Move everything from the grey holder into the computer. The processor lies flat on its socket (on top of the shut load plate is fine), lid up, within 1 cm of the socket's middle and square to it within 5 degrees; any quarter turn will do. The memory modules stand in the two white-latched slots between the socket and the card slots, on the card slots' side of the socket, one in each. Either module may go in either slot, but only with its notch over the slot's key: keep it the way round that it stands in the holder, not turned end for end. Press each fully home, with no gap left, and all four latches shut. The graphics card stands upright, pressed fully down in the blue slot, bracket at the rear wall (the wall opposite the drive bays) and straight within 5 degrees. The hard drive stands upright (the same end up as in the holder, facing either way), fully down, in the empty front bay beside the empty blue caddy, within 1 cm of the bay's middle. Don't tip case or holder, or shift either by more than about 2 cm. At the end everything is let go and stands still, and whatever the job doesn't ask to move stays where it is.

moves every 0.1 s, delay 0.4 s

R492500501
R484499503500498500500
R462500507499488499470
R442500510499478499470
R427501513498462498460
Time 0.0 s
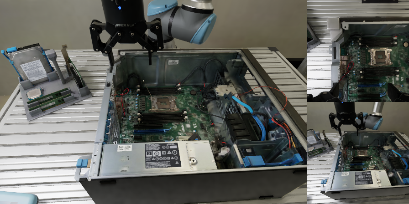C547 R487567343503600508600497501087

R418503514497449497460
R418505514496440497460
R421508514496434497462
R426510513496431497472
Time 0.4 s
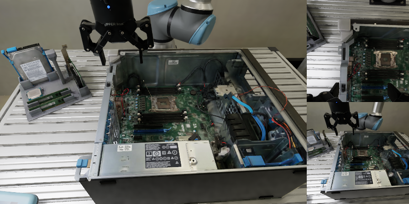C547 R477567344503600508599496513072

R430512513496430497473
R432515512496429498487
R434517512496428498500
R435521511496428498500
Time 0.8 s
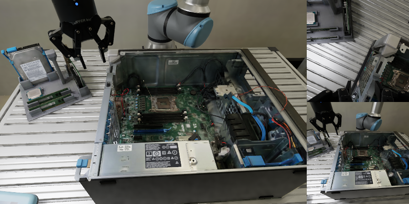C547 R460568347502600506584495553040

R435525511496428499500
R433533512497428499500
R432541512497428500500
R435559512497436500500
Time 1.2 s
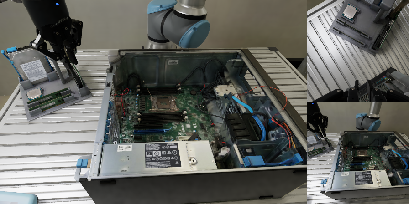C547 R444572350501600504541496591019

R439574512498444500500
R453580509498461500500
R467581507499475500500
R480567505499486500500
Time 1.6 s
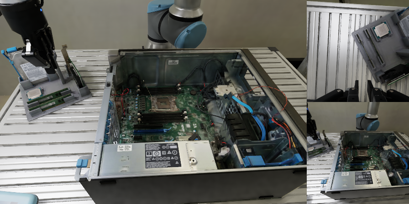C547 R426581353500600501475499597020

R490554503500493500500
R495535502500497500500
R498522501
R499512501
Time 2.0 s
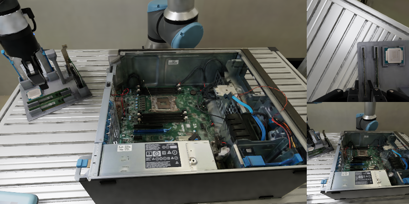C547 R416597355500600500448500585020

R500506501
R500503501
R500502500
hold
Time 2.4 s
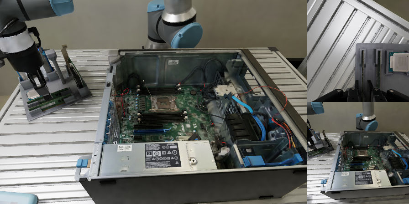C547 R414607355500600500444500583020

hold
hold
hold
hold
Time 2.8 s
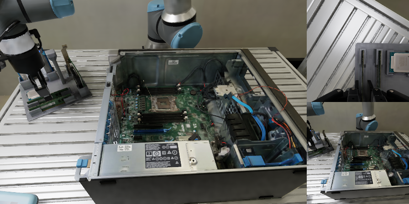C547 R414608355500600500444500583020

hold
R500504500
R500510500
R500517500
R501524501
R501524501
R501523501
R501517500
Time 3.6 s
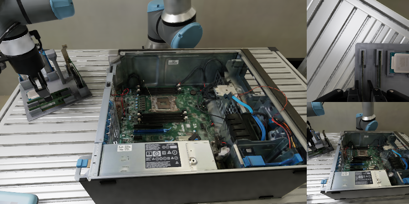C547 R414609355500600500444500583020

R500511500
R500506500
R500503500
hold
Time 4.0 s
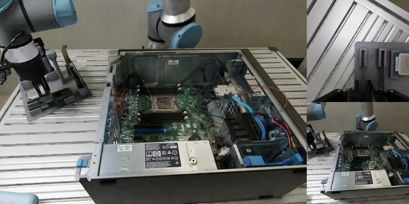C547 R414614355500600500444500583020

hold
R500501500500500500480
R500500500500500500480
R500500500500500500480
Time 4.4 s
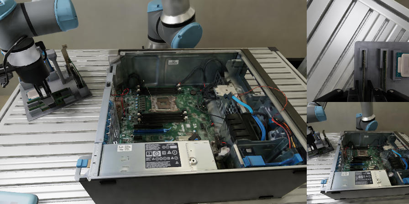C547 R414616355500600500444500583020

hold
R500500500500500500495
hold
hold
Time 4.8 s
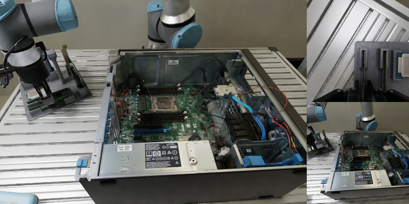C547 R414616355500600500444500583012

hold
R500493500
R499485500
R499473500
R498462499
R499442499
R500425499
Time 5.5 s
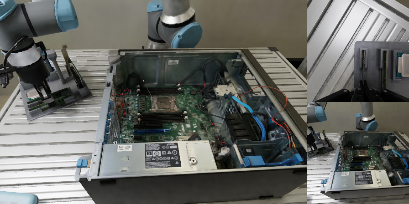C547 R414616355500600500444500583003

R513410497
R526400495500501500497
R546400493500504500497
R562403491500506500497
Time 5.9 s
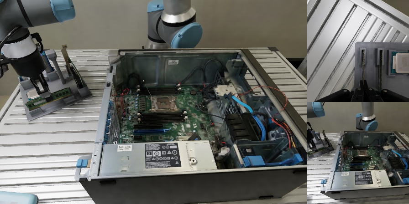C547 R414608355501600500444500583003

R578412490499510500497
R589421488499512501497
R599433487499515501497
R606443486499517501497
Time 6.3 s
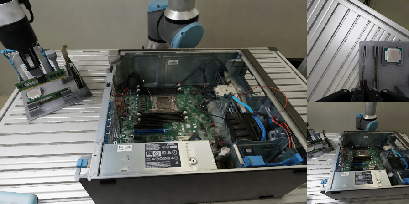C547 R419586354501600500445500584003

R612457486499519500497
R615468486499520500497
R617486486499521500497
R618500486499521500497
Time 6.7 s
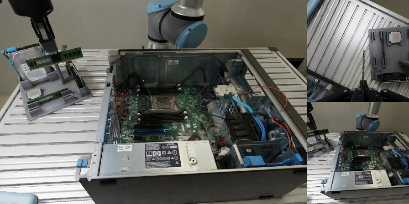C547 R440567351500600500453500588003

R613521487499520500497
R608539488499519499497
R594561489499517499497
R582578491499515499497
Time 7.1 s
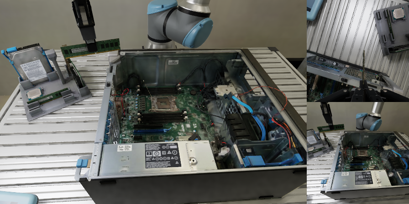C547 R467559348500600499469501595003

R563592493500511500497
R548602496500508500497
R532597498500505500497
R520589500500503500497
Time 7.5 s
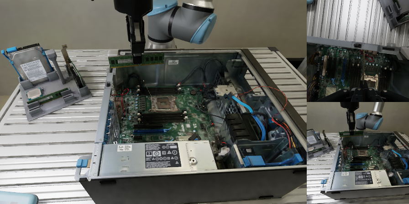C547 R495569344500600498486502599003

R511570501
R506554501
R503534501
R502520501
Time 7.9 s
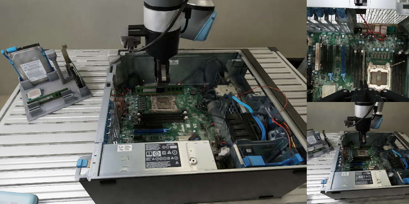C547 R505590343500600498492502600003

R501511500
R501505500
R501502500
hold
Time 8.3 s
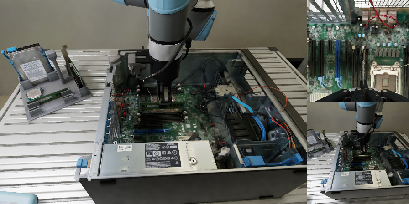C547 R507605343500600498493502600003

hold
hold
hold
R500500499
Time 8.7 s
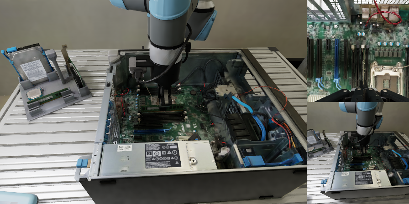C547 R507606343500600498493502600003

R499501499498500500497
R499503499
R499504499
R499504499
R499504499
R499503500
R499502500
hold
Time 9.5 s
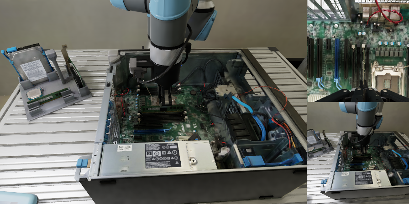C547 R507607343500600497493503600003

hold
hold
R500502500
R500503500
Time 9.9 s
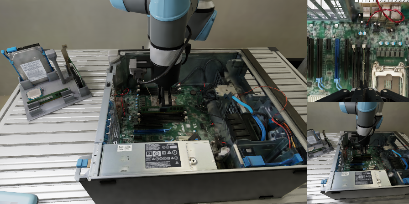C547 R507608343500600496493504600003

R500503500
R500503500
R500503500
R500503500
R500503500
R500503500
R500503500
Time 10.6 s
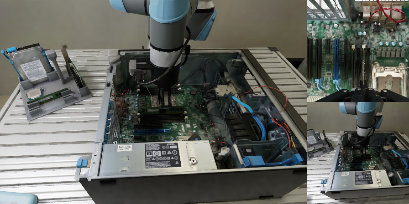C547 R507608343500600497493504600003

R500503500
R500504500
R500504500
R500504500
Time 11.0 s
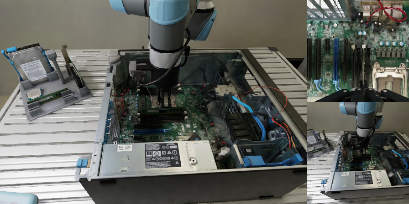C547 R507609343500600497493504600003

R500504500
R500503500
R500503500
R500503500
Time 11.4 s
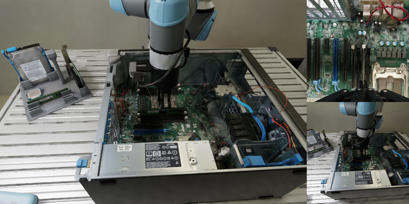C547 R507610343500600497493503600003

R500502500
R500502500
R500503500
R500502500
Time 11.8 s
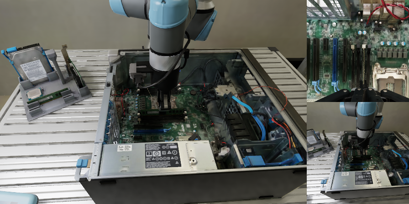C547 R507611343500600497493504600003

R500503500
R500503500
R500503500
R500503500
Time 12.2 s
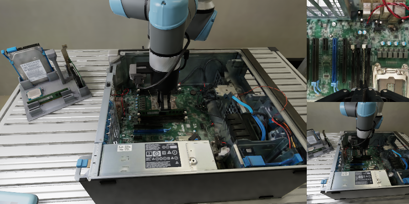C547 R507612343500600496493504600003

R500502500
R500502500
R500500500
hold
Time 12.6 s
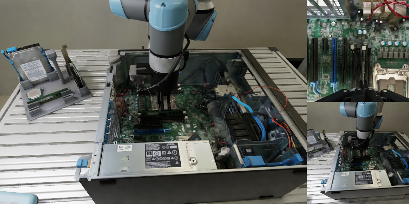C547 R507612343500600496493504600003

R500499500
R500498501
R500497501
R500496502
R501496501
R500497501
R500498501
R500498501
R500498501
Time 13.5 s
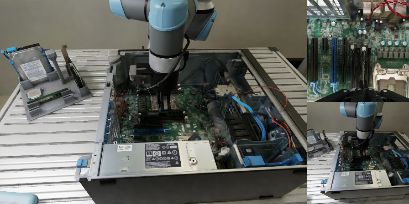C547 R507612343501600496493504600003

R500498501500500500514
R500498501500500500508
R500498500500500500508
R500498500500500500508
hold
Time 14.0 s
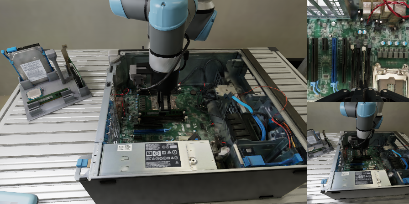C547 R507612343501600496493504600003

hold
hold
hold
hold
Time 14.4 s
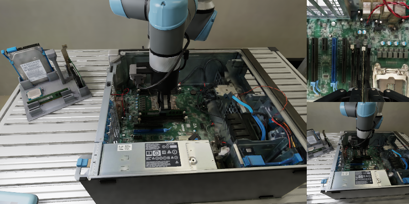C547 R507612343501600497493503600011

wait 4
R500493499
R500486499
R500466499
R500449499
R496428501
R492412502
R474408506500499500504
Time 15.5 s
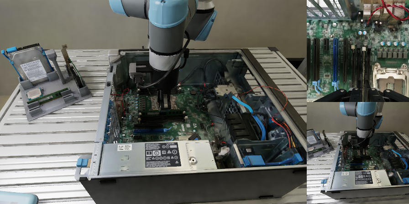C547 R507610343501600497493503600011

R458408510500497500500
R438420515500494501507
R422431519500492501507
R410446522501489501505
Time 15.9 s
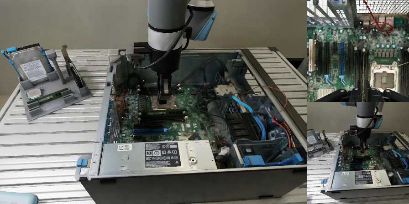C547 R506595343501600497493503600011

R402457524501487501505
R397468525501484501500
R394476525501482500500
R392485525501481500500
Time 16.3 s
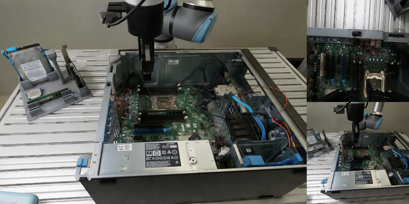C547 R493575345500600497489504599016

R390492525502480500500
R390501525502480500500
R390509525502480500500
R393523524501481501500
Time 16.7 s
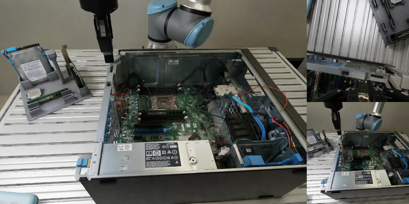C547 R468566350500600497477503597020

R396534524501482501500
R407553521501484501500
R417568519501486500500
R436583515501490500500
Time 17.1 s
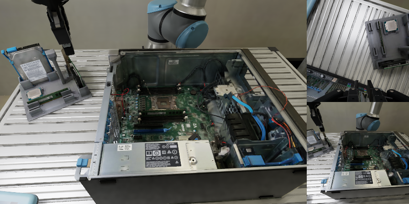C547 R439566356500600499459501591020

R452593512501492500500
R470592508501495500500
R482586506500497500500
R491568504
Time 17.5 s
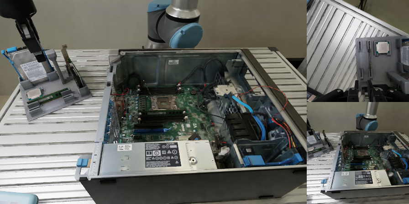C547 R417578361499600499448500585020

R496552503
R499534502
R501521501
R501512501
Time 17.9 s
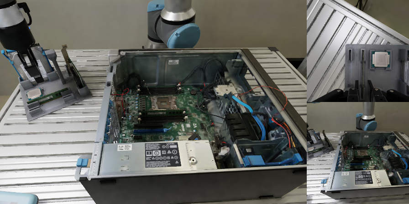C547 R409597362499600500444500583020

R501507501
R501504501
R501502500
hold
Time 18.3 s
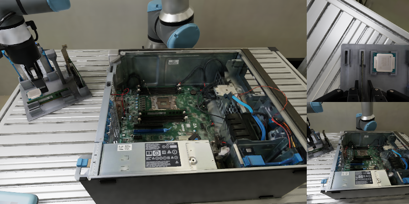C547 R409606363499600499444500583020

hold
hold
hold
hold
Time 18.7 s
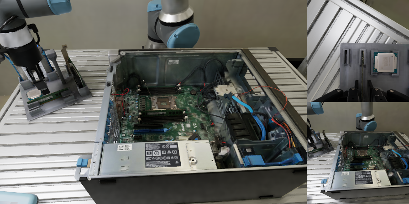C547 R409608363499600499444500583020

R500498500
R499498500
R499498500
hold
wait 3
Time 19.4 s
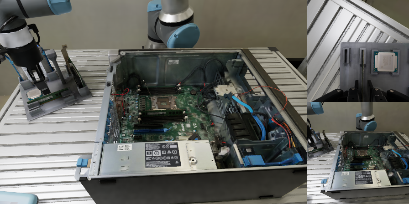C547 R409608363500600499444500583020

hold
R499505500
R499510500
R500518500501500499500
R501525500
R502526501
R502525500
R502519500
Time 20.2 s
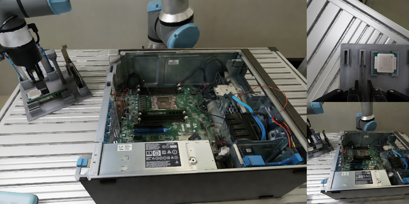C547 R408608362499600499444500583020

R502513500
R502509500
R502506501
R502504501
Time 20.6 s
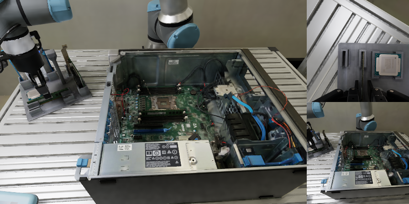C547 R408613363499600500444500583020

R502502501
hold
hold
hold
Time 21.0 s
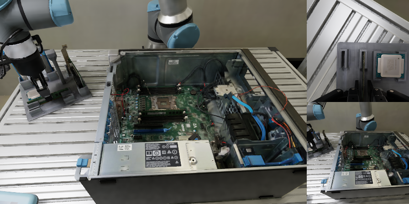C547 R408616362500600500444500583020

hold
hold
hold
R499498499
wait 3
R499499500500500500480
R499500500500500500480
R500500500500500500480
hold
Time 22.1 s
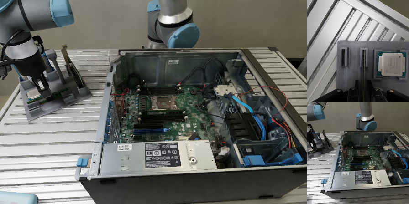C547 R409616363500600500444500583020

R500501500500500500495
hold
hold
hold
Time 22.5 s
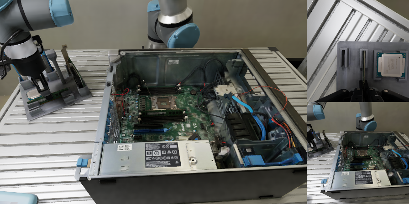C547 R409616363500600500444500583004

R499494500
R499487500
R499476500
R499465500
R502447499
R506432498
R517416496500502500497
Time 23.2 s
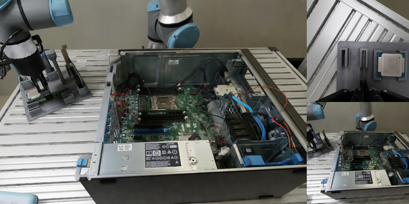C547 R409615363500600500444500583003

R527405493500503500497
R542402490499506500497
R554403487499508500497
R568410484499510500497
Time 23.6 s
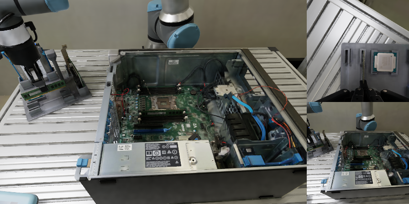C547 R409604362500600500444500583003

R579417481499512500497
R589429479499514500497
R596439477499516500497
R603452476499517500497
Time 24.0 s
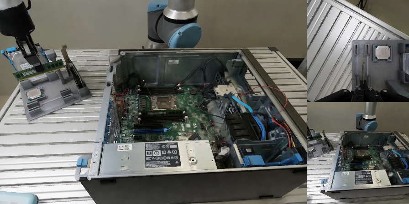C547 R419578359500600500448500586003

R607462474499518500497
R610477474499518500497
R612488473499518500497
R612506474500518499497
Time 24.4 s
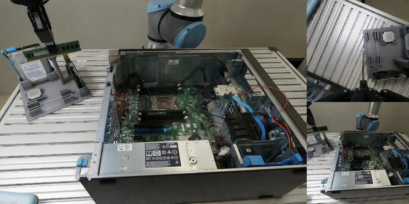C547 R441562354500600499459501591003

R611519474500517499497
R605537476500516499497
R599551477499515500497
R586568480499513500497
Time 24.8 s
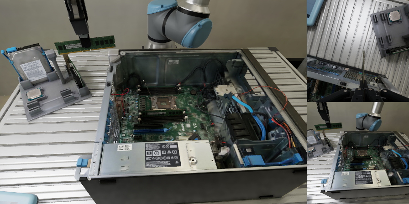C547 R467556347499600498473502596003

R575582483500511500497
R558592488500508500497
R544597491500505500497
R529590496500503500497
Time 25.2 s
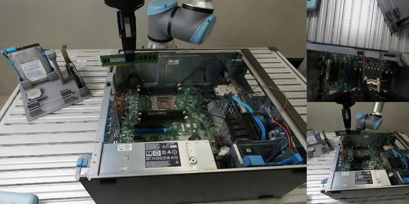C547 R489564342500600498485502599003

R518582498
R510564501
R505549501
R503532502
